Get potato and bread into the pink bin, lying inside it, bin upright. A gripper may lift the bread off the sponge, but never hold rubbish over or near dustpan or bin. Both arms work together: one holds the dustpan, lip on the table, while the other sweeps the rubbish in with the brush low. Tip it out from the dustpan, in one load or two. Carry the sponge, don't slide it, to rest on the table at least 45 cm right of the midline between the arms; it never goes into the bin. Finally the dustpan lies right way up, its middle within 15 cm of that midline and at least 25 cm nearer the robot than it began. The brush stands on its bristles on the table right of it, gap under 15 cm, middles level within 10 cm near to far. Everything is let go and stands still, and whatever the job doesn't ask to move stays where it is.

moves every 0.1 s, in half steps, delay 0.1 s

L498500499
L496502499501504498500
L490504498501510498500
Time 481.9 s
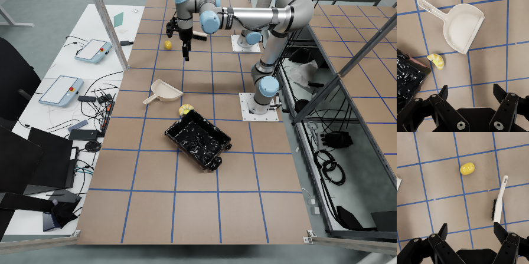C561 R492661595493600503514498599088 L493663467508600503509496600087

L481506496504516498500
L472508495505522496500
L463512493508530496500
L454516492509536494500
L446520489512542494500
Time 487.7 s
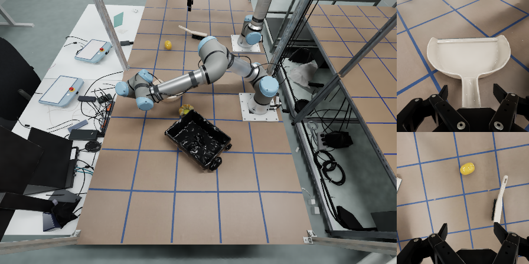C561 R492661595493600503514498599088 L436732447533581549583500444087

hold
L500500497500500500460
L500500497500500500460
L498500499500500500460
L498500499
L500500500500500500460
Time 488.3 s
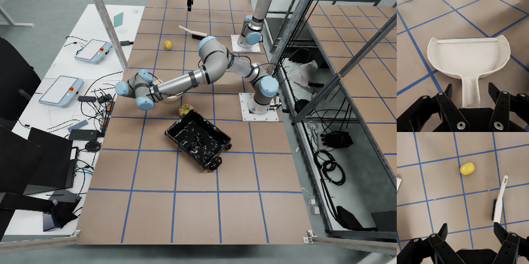C561 R492661595493600503514498599088 L436732447532581549583500444066

L501502498500500500460
L501502498500500500460
L501502498500500500460
L500494500500500500465
L502488501500500500470
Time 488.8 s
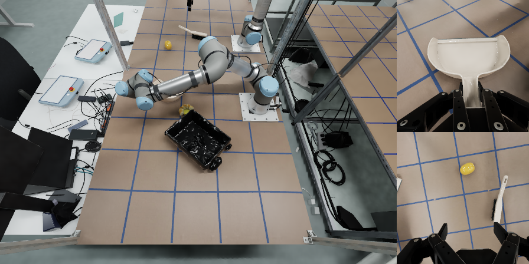C561 R492661595493600503514498599088 L436732447532581549583500444030

L502476501500500500470
L502464501500500500470
L500454500
L498448499
L498458499
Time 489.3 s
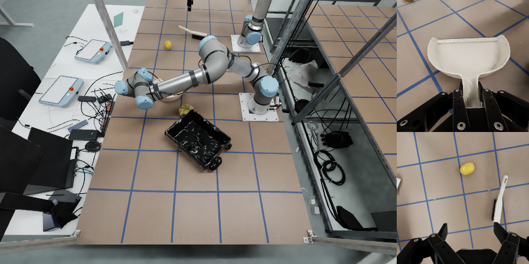C561 R492661595493600503514498599088 L436729447533581549583500444030

L498468499
L497478500
L499486502
L499490502
L499494502
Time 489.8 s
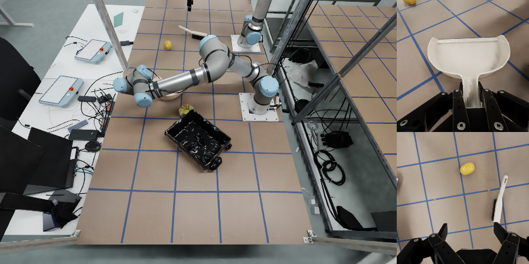C561 R492661595493600503514498599088 L436725447533581549583500444030

hold
hold
hold
L500504500
L500504500
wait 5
L499496480498494499490
L494482425498474499490
L491458339496446499490
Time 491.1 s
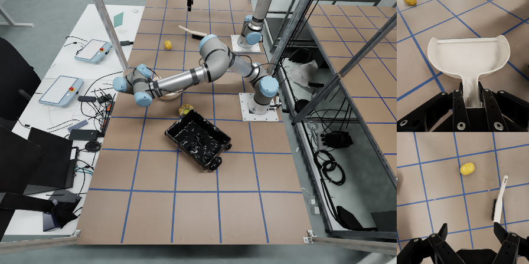C561 R492661595493600503514498599088 L436724446532581549584500445030

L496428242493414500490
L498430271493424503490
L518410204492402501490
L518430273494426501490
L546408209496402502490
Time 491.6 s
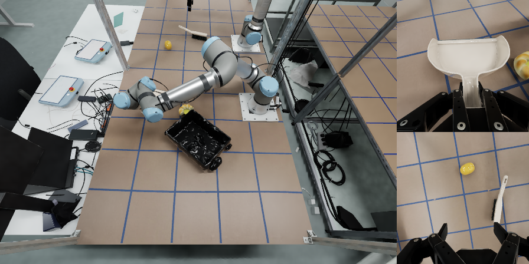C561 R492661595493600503514498599088 L436716415513582555598499478030

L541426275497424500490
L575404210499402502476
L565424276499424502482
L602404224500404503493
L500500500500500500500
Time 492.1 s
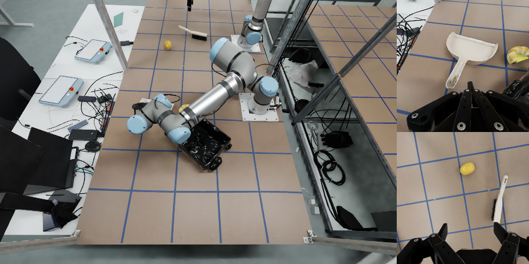C561 R492661595493600503514498599088 L443705377488583554597499523000

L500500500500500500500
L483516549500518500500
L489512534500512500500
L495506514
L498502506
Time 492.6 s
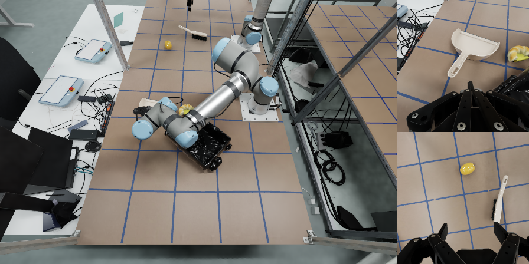C561 R492661595493600503514498599088 L444704373485583554596499528000

hold
hold
hold
hold
L495506507500504500540
L491512516500510500540
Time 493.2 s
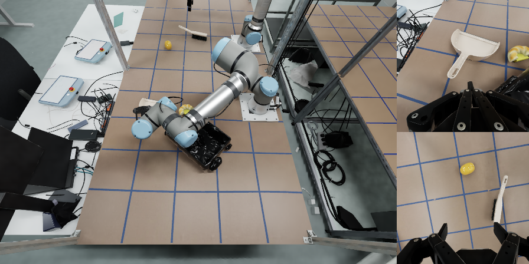C561 R492661595493600503514498599088 L444704374485583554596499527000

L487520525501514498540
L484522530501516498540
L483526535503518500540
L483526535502518501540
L483526535502518501540
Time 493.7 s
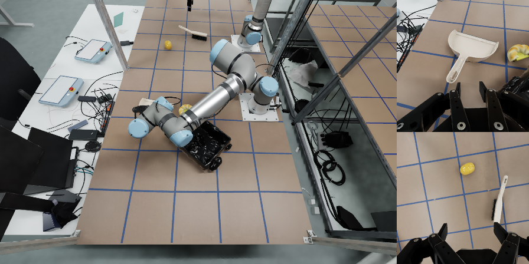C561 R492661595493600503514498599088 L442707377489583555598499520040

L483526535502518501540
L482528536502520501534
L482528536503520500520
L482528536503520500508
L482528536503518500507
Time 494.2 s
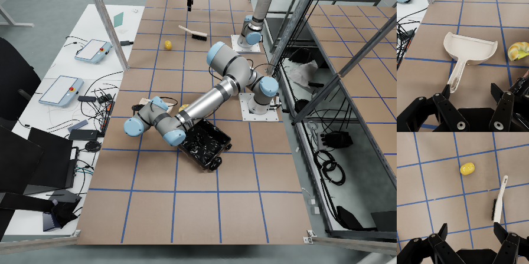C561 R492661595493600503514498599088 L440711383495582556599499511083

L483526535502518501500
L482526536500518500500
L482526536500518500500
L483526535500518500500
L484526533503518500500
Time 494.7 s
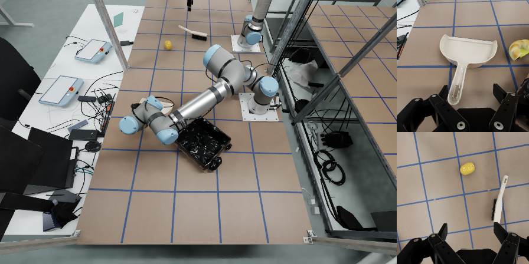C561 R492661595493600503514498599088 L437715388500582557600499501087

L484524530503518500500
L486520527503516500500
L487518525502514501500
L489516522500512500500
L491516520500510500500
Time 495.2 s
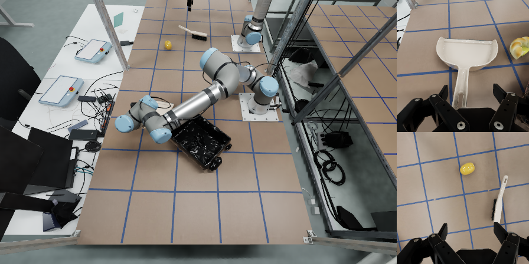C561 R492661595493600503514498599088 L435718392505581558600499492087

L492514519500510500500
L491514516500508500500
L491512516502508501500
L492510514502508501500
L494508513502506501500
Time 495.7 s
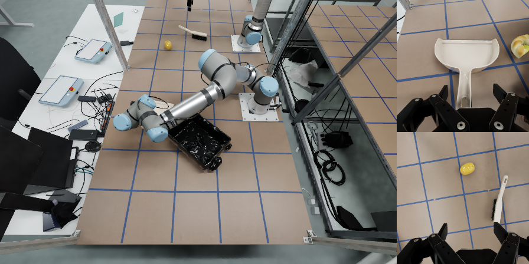C561 R492661595493600503514498599088 L433721395508581558599500487087

L495508511501506498500
L496508509
L496506509501504498500
L495506507
L495504507500504500500
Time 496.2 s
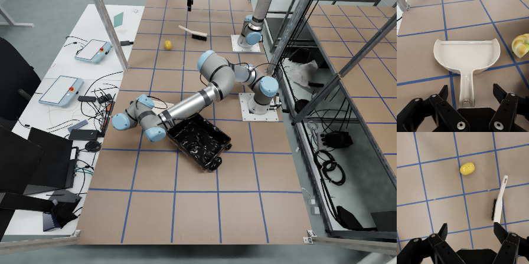C561 R492661595493600503514498599088 L433722397510581558599499484087

L495504507
L495504507
L498504506500504500500
L498504506
L498504506
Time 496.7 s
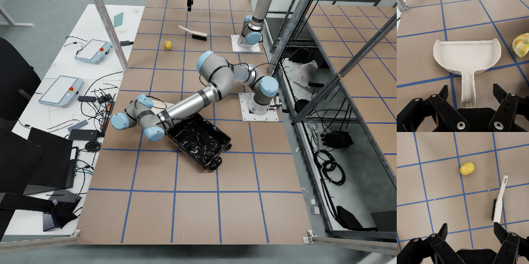C561 R492661595493600503514498599088 L432723398511581558598500482087

L497504505500504500500
L497504505
L497504505
L497504505500504500500
L497504505
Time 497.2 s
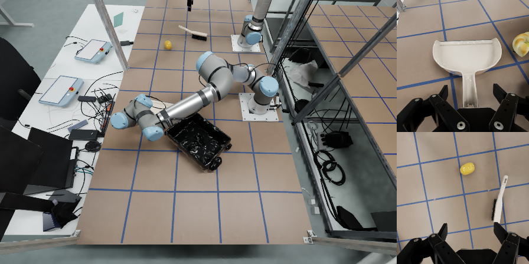C561 R492661595493600503514498599088 L432723399512581557598500481087

L498502503
hold
hold
hold
hold
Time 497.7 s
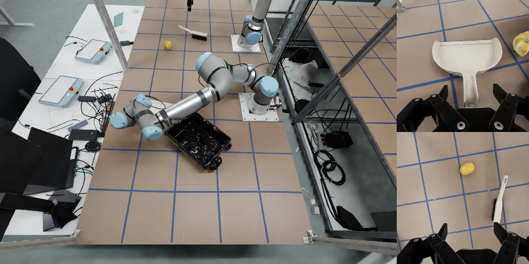C561 R492661595493600503514498599088 L431724399512581557598500479087

hold
L501518508
L508550527502496501500
L511566537
L510554534
L507534525
L505518513
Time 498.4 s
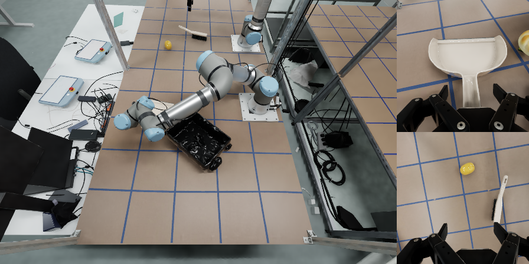C561 R492661595493600503514498599088 L432731402512581558598500480087

L503506507
hold
hold
L499496502
L497496500
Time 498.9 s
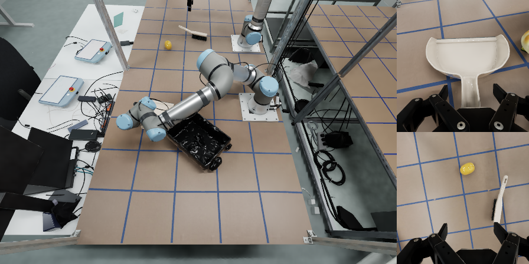C561 R492661595493600503514498599088 L433733404511581558598500481087

hold
hold
hold
L500500500500498500460
L501500498500498500460
L501500498500500500460
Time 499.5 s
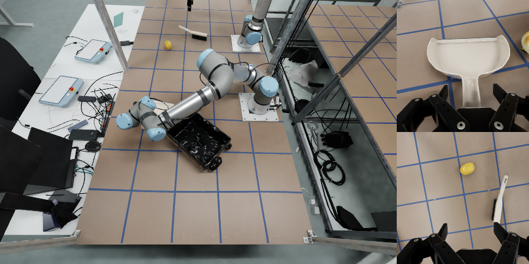C561 R492661595493600503514498599088 L433732404511581558598500481087

hold
L501500498500500500460
L501500498500500500460
L501500498500500500460
L500500500500500500460
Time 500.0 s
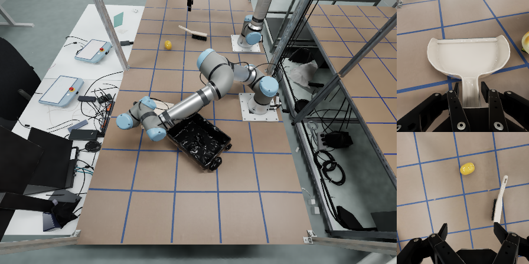C561 R492661595493600503514498599088 L433732404511581558598500482040

L500492500500500500466
L500486500500500500470
L502474501500500500470
L500464500500500500470
L500458500
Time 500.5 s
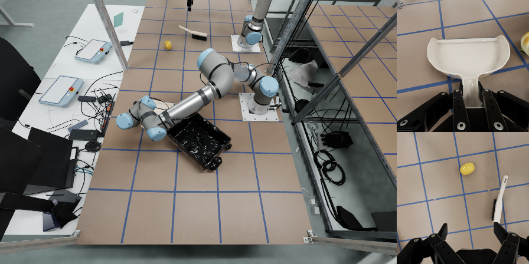C561 R492661595493600503514498599088 L433731404511581558598500482030

L500454500
L500462500
L498474499
L497484500
L497492500
